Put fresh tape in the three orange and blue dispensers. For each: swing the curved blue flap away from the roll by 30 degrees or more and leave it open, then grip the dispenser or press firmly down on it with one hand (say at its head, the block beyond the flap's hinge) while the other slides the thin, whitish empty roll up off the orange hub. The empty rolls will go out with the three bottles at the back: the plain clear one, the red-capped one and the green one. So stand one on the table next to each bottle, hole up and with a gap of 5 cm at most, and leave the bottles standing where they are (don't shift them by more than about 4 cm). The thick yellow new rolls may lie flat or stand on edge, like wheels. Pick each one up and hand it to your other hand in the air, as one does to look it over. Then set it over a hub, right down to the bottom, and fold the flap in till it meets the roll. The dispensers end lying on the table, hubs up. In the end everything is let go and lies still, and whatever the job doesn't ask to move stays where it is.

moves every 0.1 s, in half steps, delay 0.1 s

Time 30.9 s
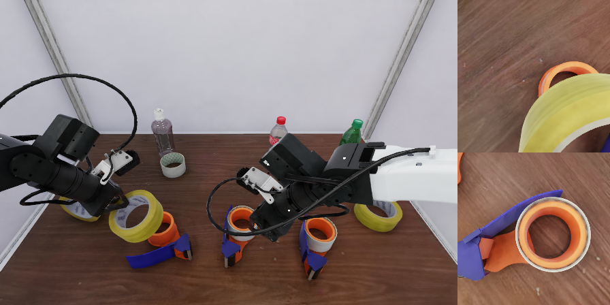C539 R516616329461587530561500579069 L438614340531588536577499436019

L518542529504494501490
L512548517501494502490
L505558505499496504490
L500566498497496505490
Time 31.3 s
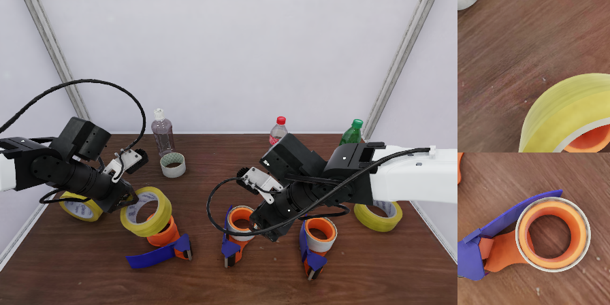C539 R516616329461587530561500579069 L441617345532586539577500437019

L499566496497496505490
L499562496497496503490
L500550498499496504490
L500540498
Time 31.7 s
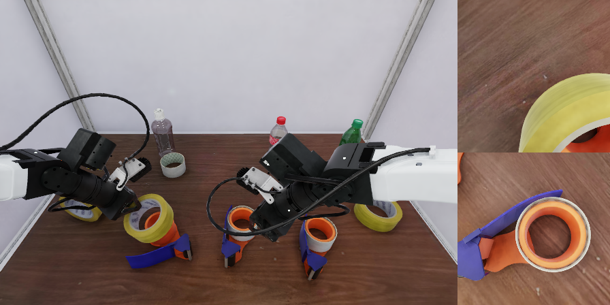C539 R516616329461587530561500579069 L441623344532587538577499437019

L503532503499496504490
L505528503497496503490
L506528501497496505490
L508524502497496505490
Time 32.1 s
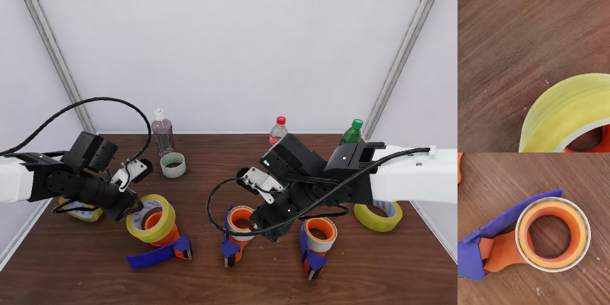C539 R516616329461587530561500579069 L442625346533586539577499437019

L508520508497496505490
L509516513497494505490
L512514517496494507490
L512512519493494511490
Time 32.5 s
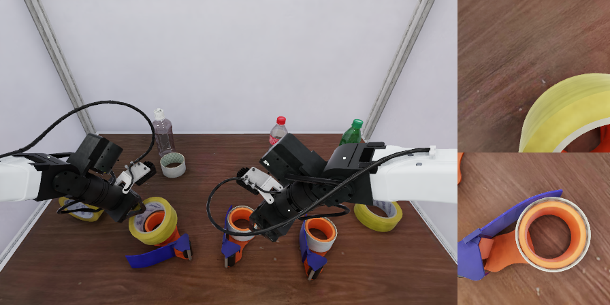C539 R516616329461587530561500579069 L443627346532587537577498436019

L510516519490494514490
L508518516486494515490
L504516507488494514490
L502520500486494517490
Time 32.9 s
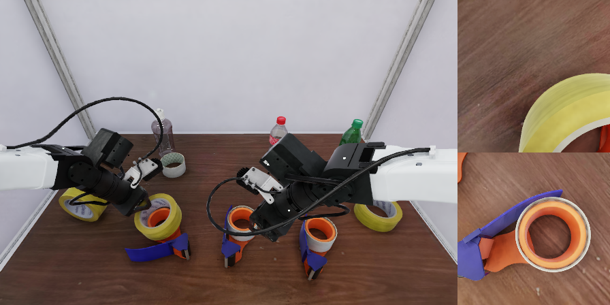C539 R516616329461587530561500579069 L446628350529589534577499436019

L499522498483496518490
L499524496480496522490
L495528495478496523490
L492528490478496523490
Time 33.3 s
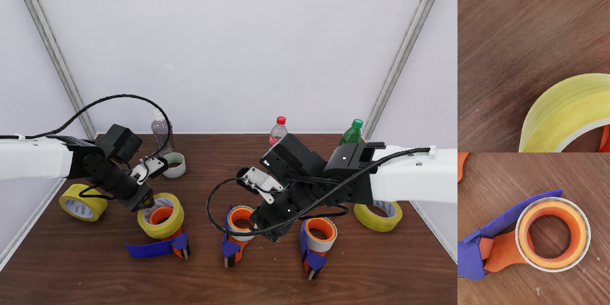C539 R516616329461587530561500579069 L447629351525593529577499436019

L491526485478496523490
L490522483483496518490
L488518483486496515490
L488516483490496514490
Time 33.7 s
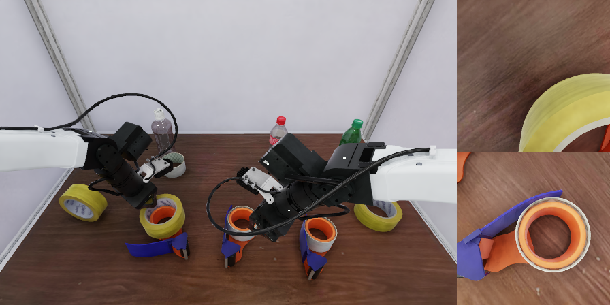C539 R516616329461587530561500579069 L447631352520595523577499436018

L490514483491496512490
L489516485491496512490
L489516485493496511490
L491516485493496511490
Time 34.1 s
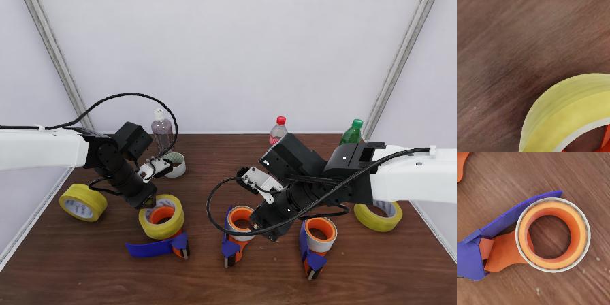C539 R516616329461587530561500579069 L447631352519596521577499437018

L491512485494498507490
L493508488495498505490
L494506492
L497504495
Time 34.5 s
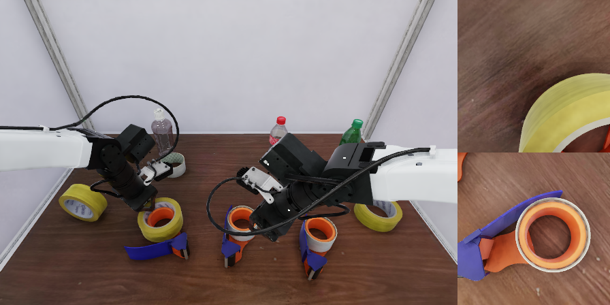C539 R516616329461587530561500579069 L446632350514597519579501438018

hold
hold
hold
hold
R500502498500500500523 L500502498500500500516
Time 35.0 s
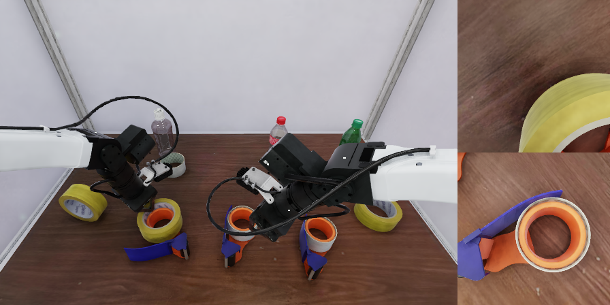C539 R516616329461587530561500579069 L446633350514597519579501438018

R500500500500500500523 L500500498500500500517
R500502500500500500515 L500500498500500500515
R502502500 L500500500
hold
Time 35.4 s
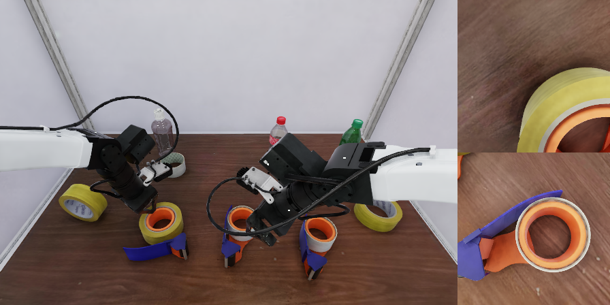C539 R516616329461587530561500579092 L446633350514597519579501438034

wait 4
L501478496
L501454494
L508430467495492503500
L516412444493486504500
L521414408488478507500
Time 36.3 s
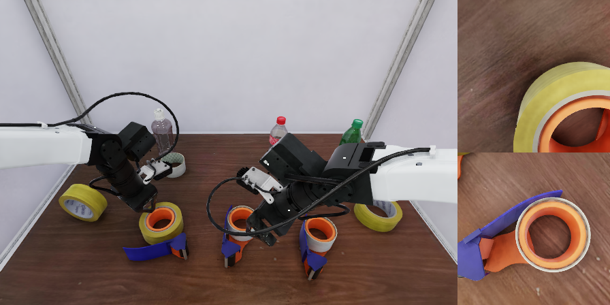C539 R516616329461587530561500579092 L446631349513598517579500439034

L519424383483470510500
L512460369480464516500
L509488364477458517500
L505522371477456519500
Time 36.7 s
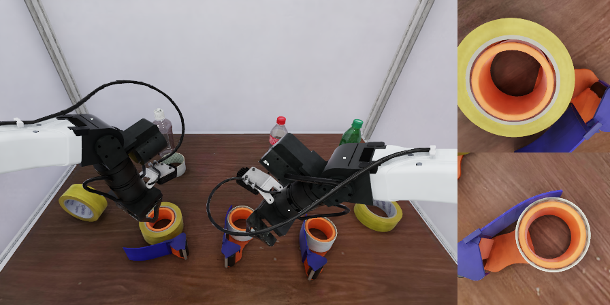C539 R516616329461587530561500579092 L454620331509599509584497446034

L500550376479456519500
L489572403483462518500
L489580429488468514500
L492570467496476507500
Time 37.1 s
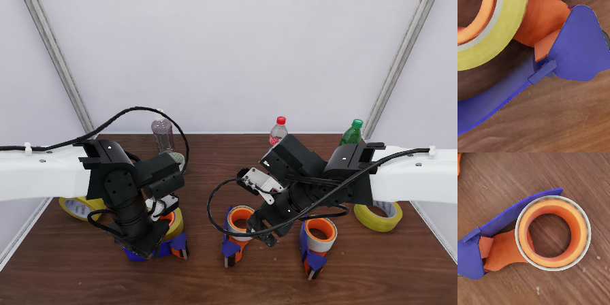C539 R516617329461587530561500579092 L456626312500600499591500459034

L498562491501482502500
L498544510502490500500
L494530517502494500500
L484518533
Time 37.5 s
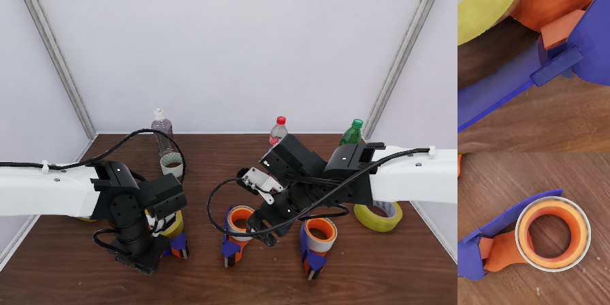C539 R516617329461587530561500579092 L455634310498600497594501466034

L474514545
L469514558
L474510564
L481504561501506502500
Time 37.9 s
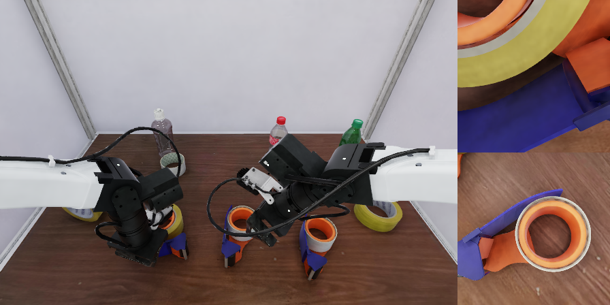C539 R516617329461587530561500579092 L452636315498600497595501470034

L485498562504508501500
L480498555504508501500
L475500550502508500500
L475500543501508502500
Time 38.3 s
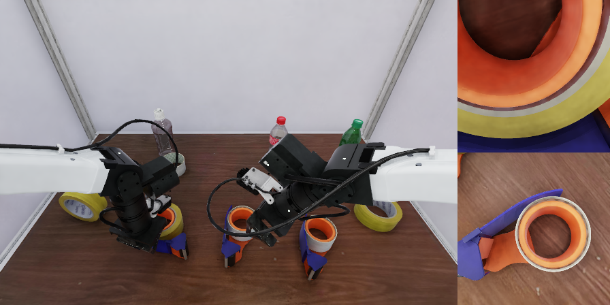C539 R516617329461587530561500579092 L450636323498600497595501470034

L478500538501508502500
L485494527501508502500
L489492520504506501500
L488472505506504501500
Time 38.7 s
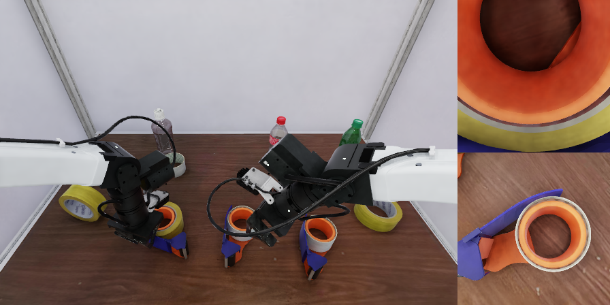C539 R516617329461587530561500579092 L448636326499600496595500468034

L487456493506504499500
L514430483522504493500
L541408475538506487500
L586412470562508476500
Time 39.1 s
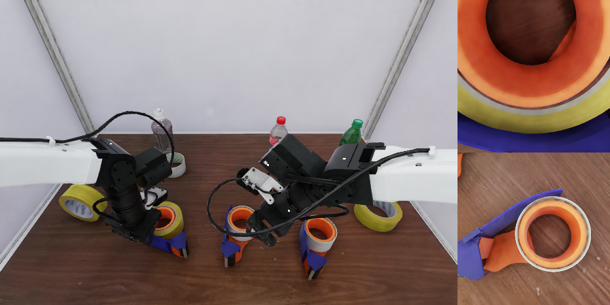C539 R516617329461587530561500579092 L449631325501600500594499467034

L616428465575508471500
L630464472587504466500
L641484487592498461500
L644496502595494456500
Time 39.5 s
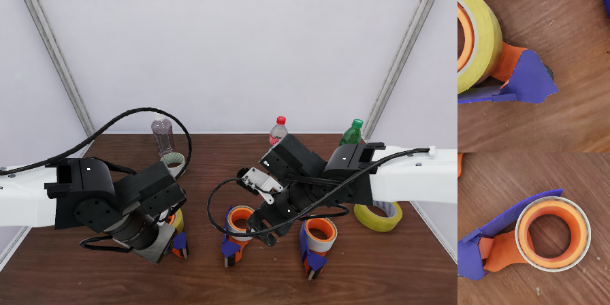C539 R516617329461587530561500579092 L467622314516594529589499454034

L647492514597490450500
L628494523586488451500
L605494526575488457500
L564480532554486464500
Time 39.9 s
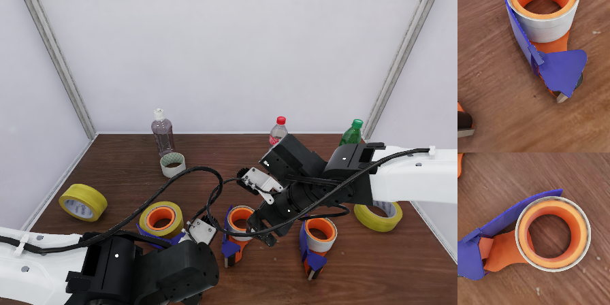C539 R516617329461587530561500579092 L487627309532574559586504448034

L537466534538486472500
L514464528525488481500
L503474523519490490500
L496484517516492496500
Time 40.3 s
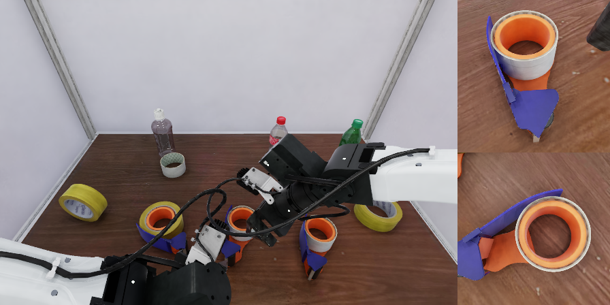C539 R516617329461587530561500579092 L494625311539560570588500452034

L494490515513494499500
L493494511510496500500
L492500506508498502500
L493502502
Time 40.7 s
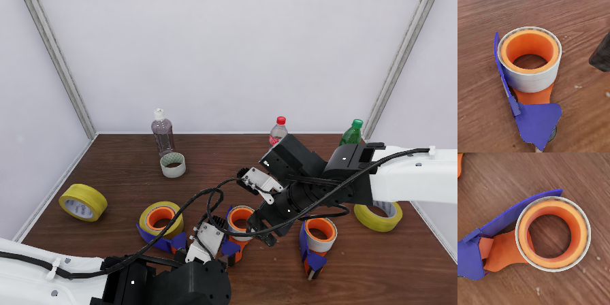C539 R516617329461587530561500579092 L494623313538556574589500454034

L496504501
hold
hold
hold
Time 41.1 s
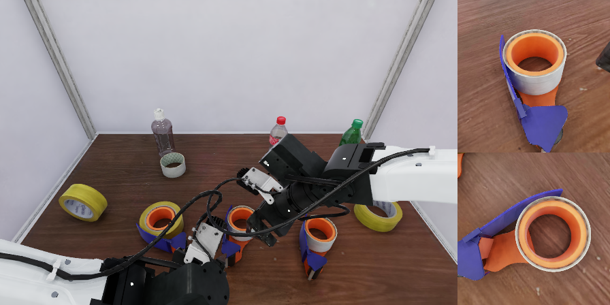C539 R516617329461587530561500579092 L493623314537554575589502455034

hold
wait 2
R491518518494500490500 L500502498498500501532
R482540539486500482500 L500502498498500501532
R480540538486500482500 L500502498498500501522
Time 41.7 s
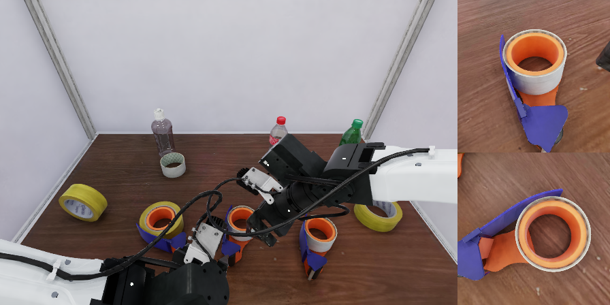C539 R516617329461587530561500579092 L493623314537554575589502455044

R485558544483500477500
R498562534481500477500
R495560528486498482500
R502564519491498487500 L504498499
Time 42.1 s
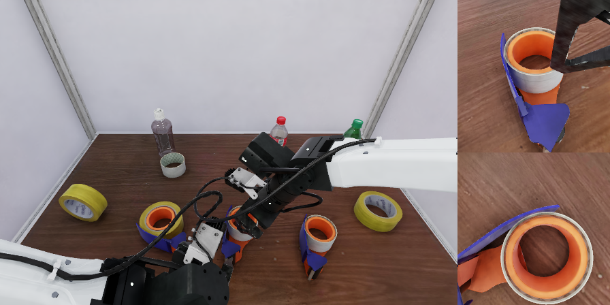C539 R511624336469592524562500579092 L493624314537555575589503455065

R507560506492498492500 L504498499
R502554507495498495500 L506496499
R487546519 L508494500
R474540529 L508492500
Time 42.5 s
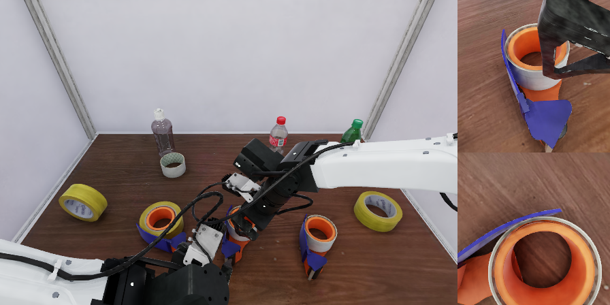C539 R511630337472593522561500579092 L492624313536556575589504454065

R462532538 L506492499
R447516547 L504494501
R444514542
R444520534
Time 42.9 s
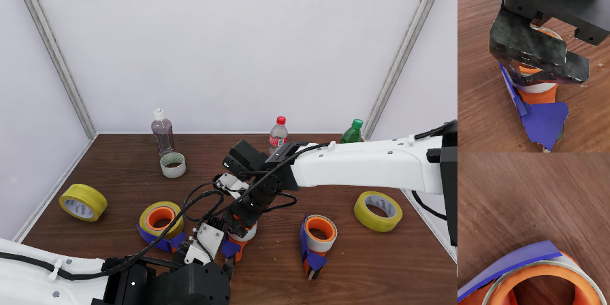C539 R505633342472594522561500579092 L493624313537555575589503454065

R455522522495500495500
R465522510493500494500
R485502501493500494500
R493482494495500495500
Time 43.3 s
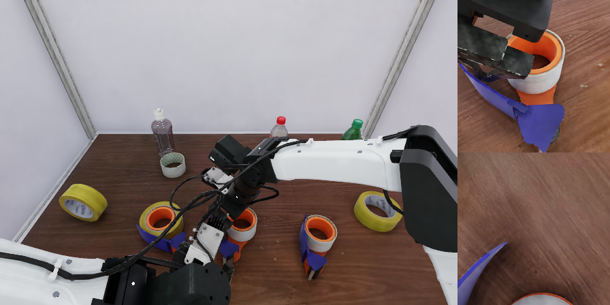C539 R497634348471593523561500579092 L493624313537555575589503454065

R503464488497500497500 L516502520
R510452486498498500500 L531506543
R528460478504492509500 L538518548
R540462473511488521500 L533530549
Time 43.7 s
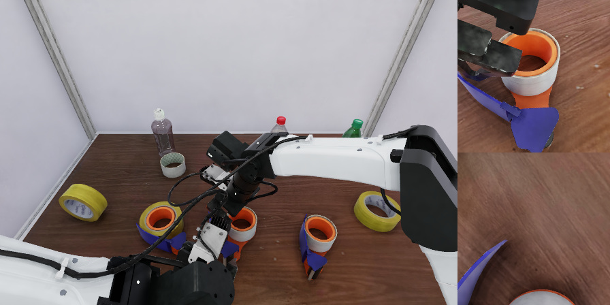C539 R497632347473594522561500579092 L496625315537556574589502454065

R555468468519482531500 L519538531
R546468478526476544500 L514538518502506499500
R536476496531476549500 L510536511503504497500
R530482505533476549500 L503538511
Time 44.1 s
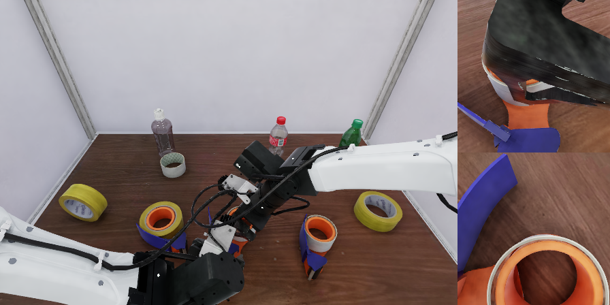C539 R509631338463590523555502583092 L499630319537556574589501454065

R502496515527480540500 L494534509
R481506518521484530500 L487528509
R468500523517490523500 L485518509
R468510523511494515500 L485514509
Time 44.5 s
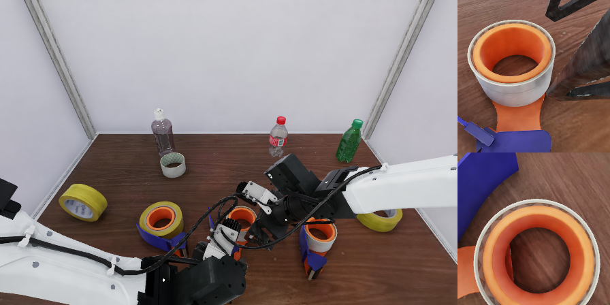C539 R514633337448581528549501587092 L501633319539555574589499454065

R475524519506496508500 L484516508503502505500
R477534517 L484516508502502507500
R483532512 L484514508502500507500
R481522512 L492508506
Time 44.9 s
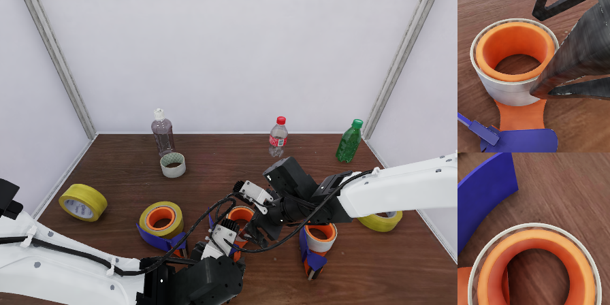C539 R511635340445578530548500588092 L500634319539555574588500453065

R479516511 L498504501
R474514512 L498504500
R471512516
R469508519
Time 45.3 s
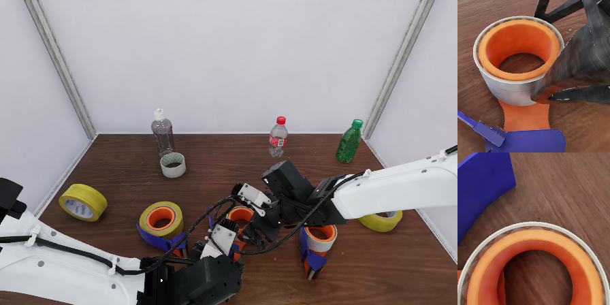C539 R510638340445578530548500588092 L499635320538555574588502453065

R473502516
R479502511
R484502508
R484502508
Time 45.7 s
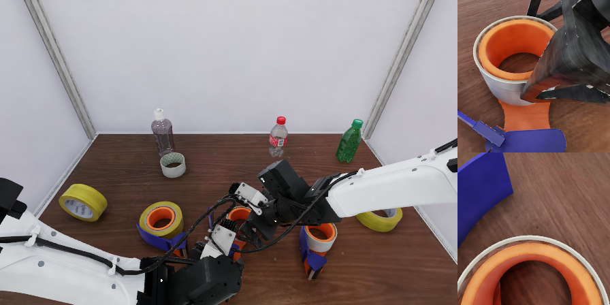C539 R509638342445578530548500588092 L499635320538555574588502453065

R484502506
R484502508
R486502505
R491502502
R496500499
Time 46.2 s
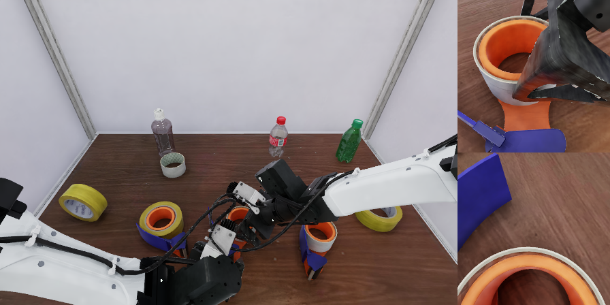C539 R507639343445578530548500588092 L499635320538555574588502453066

hold
hold
hold
R498500500500498500480 L500500502500500500460
R498500500500498500480 L500500500500500500460
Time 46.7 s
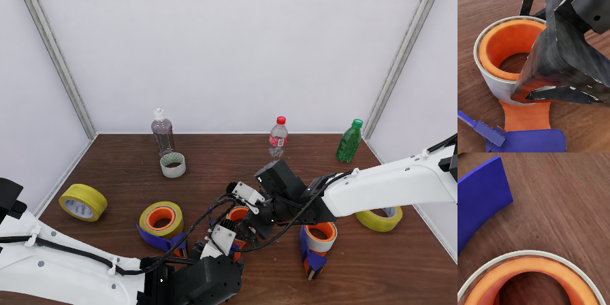C539 R507639343444577530548500588089 L499635320538555574588502453060

R500500500500498500486 L500500500500500500471
R502502499498500500494 L500500498498502500488
R502500499498500500494 L500500500498500500488
R502500500498500500494 L500500498498500500488
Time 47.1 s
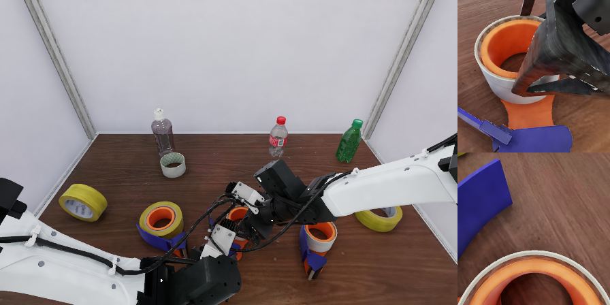C539 R507639343444577530547500588077 L499635320538555575589502454037

R502500500498500500504
hold
R500484498
R500466498
R500452498
R500442500
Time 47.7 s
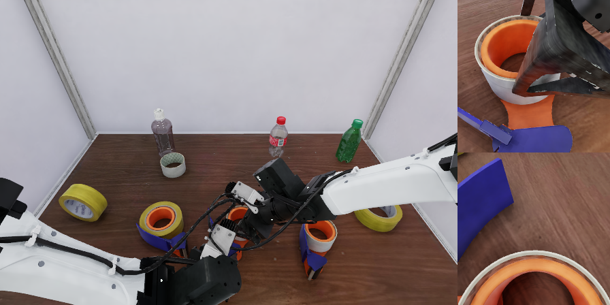C539 R507638342445578529547500588077 L499635320538555575589502454037

R500436500
R500432500505500505500
R502436500505500505500
R502442500505502505500
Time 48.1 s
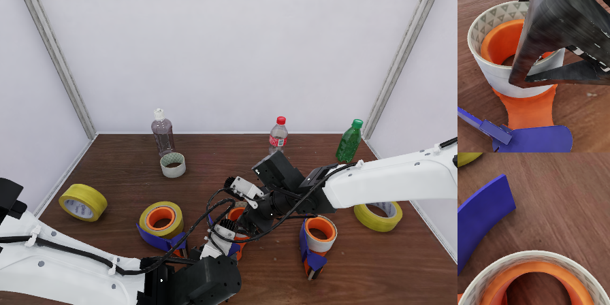C539 R506634342445579528547501588077 L499635320538555575589502454037

R502448500
R502450500
R504448501
R504452501
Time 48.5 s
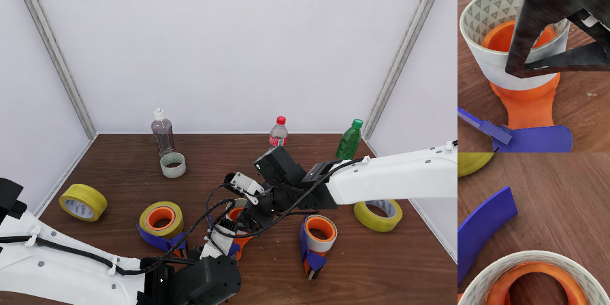C539 R506631342445579528547501589077 L499635320538555575589502454037

R504458501
R504462501
R504468501
R504468501
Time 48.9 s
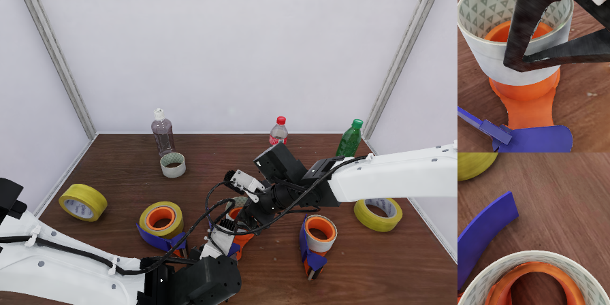C539 R506629342445579528546501589077 L499635320538555575589502454037

R501466502503502505500
R501468502
R501480502
R502494500
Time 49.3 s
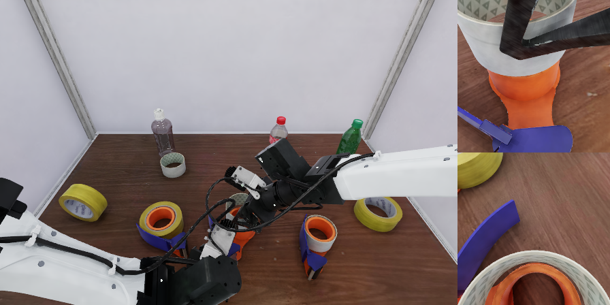C539 R506625342444577529546500589077 L499635320537555575589502454037

R502506499
R502508499
R500508498
R500506500
